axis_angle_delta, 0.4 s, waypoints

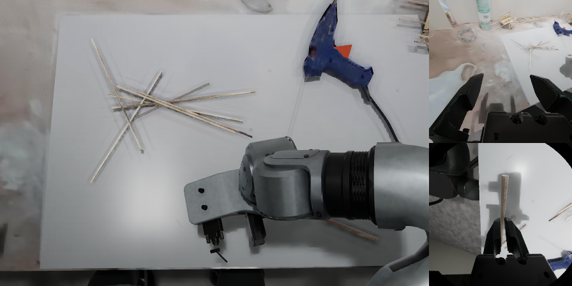R 157 -108 79, -25 -4 -97, 95 17 -25, 6. L 151 283 156, 74 -31 -59, -33 -94 8, 82. Camera 155 -8 688, 15 -7 -99, 3 -100 8

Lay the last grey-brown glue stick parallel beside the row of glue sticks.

right position: -1.1 -6.3 -3.6; rotation: -0.48 -0.10 -0.87 27.6; gripper: 0.0
left position: 0.0 0.0 0.0
